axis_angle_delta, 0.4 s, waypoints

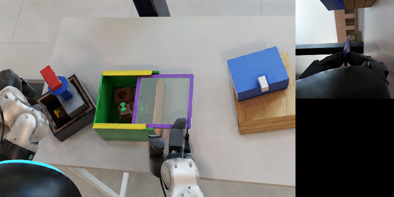R 305 -46 71, 100 -2 10, 10 8 -99, 2, tips -19 86 124, -18 93 120, -51 43 53. L 326 261 106, 15 -22 -96, 78 62 -2, 27, tips 20 64 126, 15 92 124, 47 33 51. Camera 1 -199 854, 40 25 -88, 12 -97 -23

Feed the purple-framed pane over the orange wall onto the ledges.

right position: 0.1 0.8 0.1; rotation: -0.52 -0.86 -0.03 0.4; gripper: 0.0; thumb: 0.0 0.0 0.0; index: 0.0 0.0 0.0
left position: 0.0 0.0 0.0; gripper: 3.2; thumb: 0.0 0.1 0.0; index: 0.0 0.0 0.0
